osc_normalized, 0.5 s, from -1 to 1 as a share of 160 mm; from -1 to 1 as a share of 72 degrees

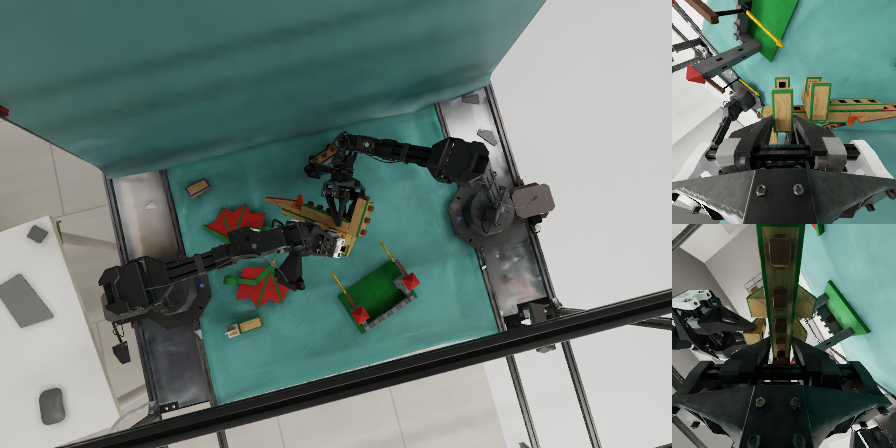R 59 -42 206, -93 34 -16, -5 -53 -84, 31. L 23 -4 254, -4 -54 -84, 55 69 -47, 31. Camera -94 22 1495, 12 -4 -99, -24 -97 1

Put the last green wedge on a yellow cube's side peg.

[0.000, 0.000, 0.000, 0.000, 0.000, 0.000, 1.00, 0.008, -0.011, -0.010, 0.000, 0.000, 0.000, 1.00]
